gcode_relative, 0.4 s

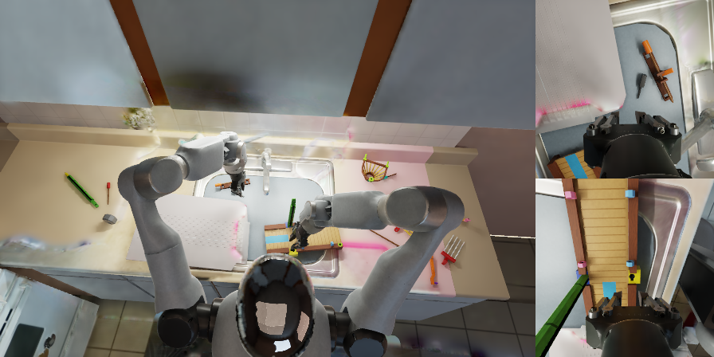R 318 -64 81, -6 27 -96, -99 -15 2, 30. L 518 150 103, -2 -9 -100, 98 -19 0, 30. Camera -95 11 1228, 52 3 -85, 6 -100 1

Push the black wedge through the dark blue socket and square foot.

T1 G91 G1 X-2.6 Y4.3 Z-11.1 A-0.9 B-1.0 C0.7 S29.4
T2 G91 G1 X24.8 Y23.9 Z-10.2 A1.4 B0.5 C-5.7 S29.3
